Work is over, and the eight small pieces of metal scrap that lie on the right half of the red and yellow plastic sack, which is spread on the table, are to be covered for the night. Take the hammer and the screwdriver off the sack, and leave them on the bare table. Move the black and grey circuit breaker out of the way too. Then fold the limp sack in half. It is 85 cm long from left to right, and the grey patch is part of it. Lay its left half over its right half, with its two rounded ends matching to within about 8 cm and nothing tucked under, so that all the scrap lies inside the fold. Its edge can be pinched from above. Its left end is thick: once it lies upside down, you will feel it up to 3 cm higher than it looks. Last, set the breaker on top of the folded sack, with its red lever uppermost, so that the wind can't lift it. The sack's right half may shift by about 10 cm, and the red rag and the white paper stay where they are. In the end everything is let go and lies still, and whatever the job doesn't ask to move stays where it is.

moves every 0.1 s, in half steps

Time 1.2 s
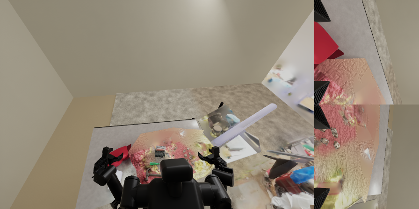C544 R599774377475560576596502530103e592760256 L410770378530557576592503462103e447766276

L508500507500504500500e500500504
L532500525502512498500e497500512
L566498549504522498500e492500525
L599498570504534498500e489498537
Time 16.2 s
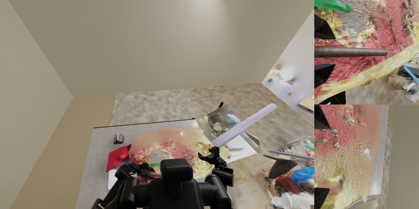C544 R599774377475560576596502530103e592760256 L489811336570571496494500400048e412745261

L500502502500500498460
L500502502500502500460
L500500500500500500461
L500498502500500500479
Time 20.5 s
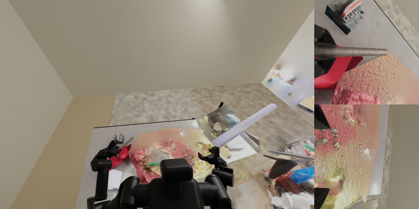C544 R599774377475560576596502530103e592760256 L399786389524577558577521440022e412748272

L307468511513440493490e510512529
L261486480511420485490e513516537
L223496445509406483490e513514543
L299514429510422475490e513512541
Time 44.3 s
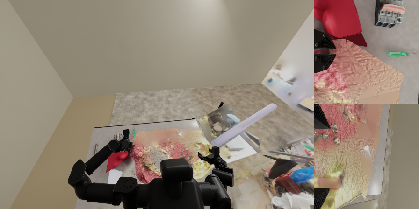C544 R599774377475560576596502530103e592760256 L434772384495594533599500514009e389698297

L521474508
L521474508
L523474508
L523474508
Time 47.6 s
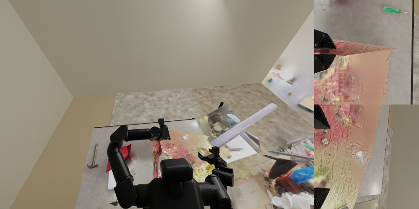C544 R599774377475560576596502530103e592760256 L501756396481594527597514520009e433679349

L511486515509496515492e549462510
L501490510506498506492e520482504
L498494506
L498498504
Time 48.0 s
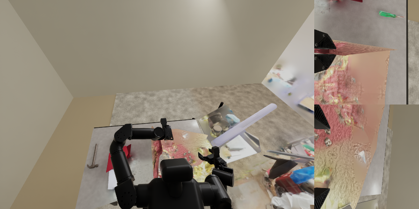C544 R599774377475560576596502530103e592760256 L502755397476593529596518521009e439675350

L498498504
L498498504
L498498504
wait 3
L506516506500498502492e514510507
L523562518498496504492e543540521
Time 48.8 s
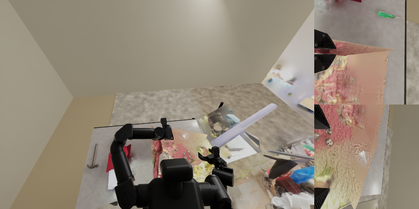C544 R599774377475560576596502530103e592760256 L502755399475592530596518522009e439675351

L545620521495494508492e578580532
L563662513495496510492e602610532
L573672494495498510492e609620518
L564656473493498508492e596608503
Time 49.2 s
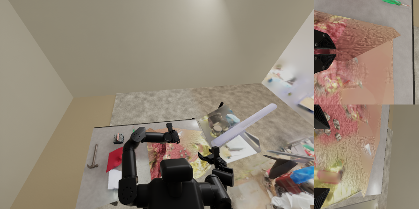C544 R599774377475560576596502530103e592760256 L514784405468590530593524527009e458694356

L547610467494500504492e565574495
L522554476494502502492e528536496
L509518487
L505508490
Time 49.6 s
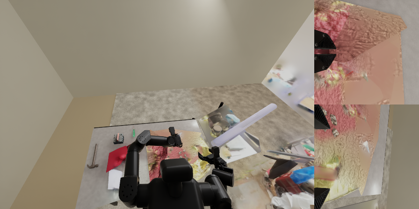C544 R599774377475560576596502530103e592760256 L518793403467590529593526527009e465702356

L505508490
L505508490
L505506490
L505504492
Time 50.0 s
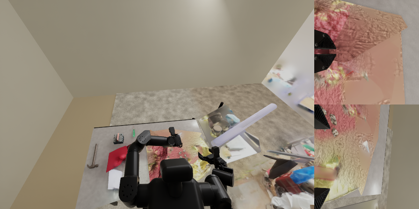C544 R599774377475560576596502530103e592760256 L518793402467590528593526526009e465702356

L502504494
L502502496
hold
hold
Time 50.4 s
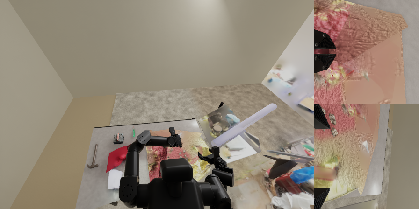C544 R599774377475560576596502530103e592760256 L518794402467590528593526526009e465702356

hold
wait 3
L500500500500500500536
L500500500500500500536
L498500502500500502528
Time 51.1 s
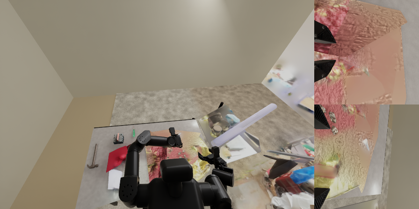C544 R599774377475560576596502530103e592760256 L519794401467590528593526525036e465702356

L498500502502500502511
L496498504
L496500502
hold
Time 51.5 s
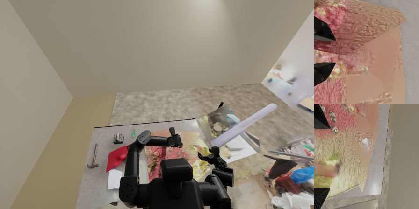C544 R599774377475560576596502530103e592760256 L519794401467590528593526526042e466702356

hold
L498486502
L500474502
L502468502
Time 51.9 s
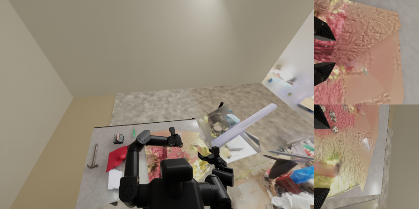C544 R599774377475560576596502530103e592760256 L518792401466590528593527526042e465701356

L504468502
L504468502
L504468502e500468502
L504480500e502474502
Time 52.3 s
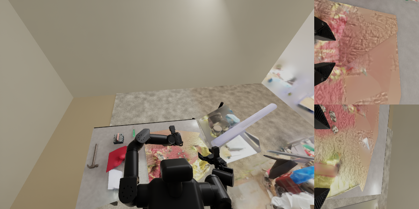C544 R599774377475560576596502530103e592760256 L518786401466590527593527526043e464697356

L504490506
L504498500
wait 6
L495500508500500498500e494500500
L477504532506498496500e482496501
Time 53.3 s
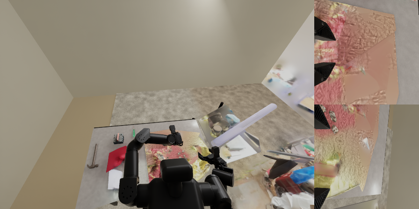C544 R599774377475560576596502530103e592760256 L518785403468590529593525526043e463695356

L449504564514496495500e466492499
L417504594520496496500e450490498
L389502614524496496500e434486495
L360498626526496496500e423484490
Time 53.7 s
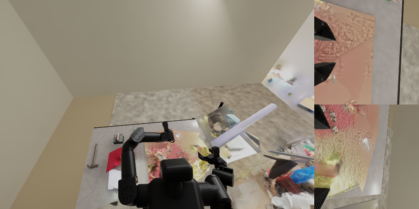C544 R599774377475560576596502530103e592760256 L503786422472586542594516529043e453693356

L332490630528498498500e411482485
L308484624530500498500e403480477
L293482607528502498500e398480468
L279480583524502502500e397482460
